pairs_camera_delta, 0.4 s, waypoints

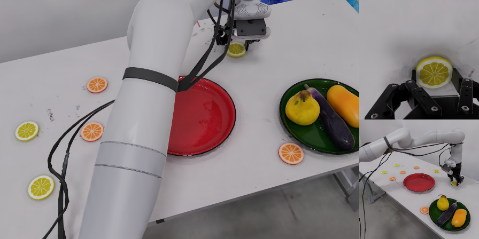R 165 -212 997, 3 40 92, -100 8 0, 57. Camera 707, -4 -58 -81

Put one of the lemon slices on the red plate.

position x=-10 y=+2 z=-41 rotation rx=+0.3 ry=+1.0 rz=+1.7 grip=-11
